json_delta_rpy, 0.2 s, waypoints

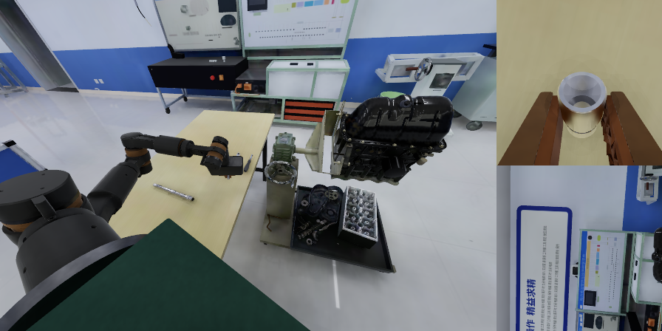R 107 -494 620, 99 1 15, 15 -1 -99, 72. L 475 457 69, 27 28 -92, 59 -80 -7, 13. Base. Head 35 43. Camera 91 32 625, 59 46 -67, 57 -82 -6

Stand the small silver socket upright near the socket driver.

{"left": {"position": {"x": -1.0, "y": -5.6, "z": 4.6}, "rotation": {"roll": 4.8, "pitch": -6.9, "yaw": 1.5}, "grip": 0.10}, "base": {"forward": -0.1, "left": 0.0, "turn_left": 0.0}}
